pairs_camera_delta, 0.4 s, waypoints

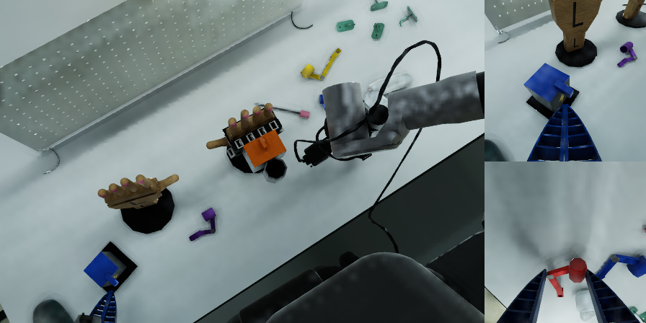R 255 -60 1057, 25 4 97, -52 -84 16, 53. L -270 279 942, 9 -68 72, 99 11 -2, 0. Camera 1055, 0 -20 -98

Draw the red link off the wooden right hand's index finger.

R: position x=+1 y=+3 z=+11 rotation rx=-0.2 ry=+0.2 rz=-0.1 grip=-4 | L: position x=+0 y=+0 z=+0
